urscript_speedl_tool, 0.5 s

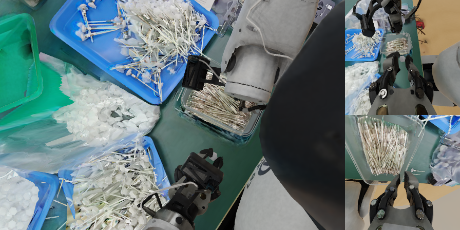R 153 987 268, 6 98 18, 23 -19 95, 10. L 77 916 91, 48 39 79, 83 8 -55, 14. Camera 1078, 0 98 19, 100 0 0

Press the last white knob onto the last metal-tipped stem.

speedl(in_tool([0.008, -0.007, 0.001, -0.03, -0.01, 0.09]), a=5) # right
rq_move(235) # right
speedl(in_tool([-0.003, -0.001, 0.001, 0.00, 0.00, 0.00]), a=5) # left
rq_move(255) # left
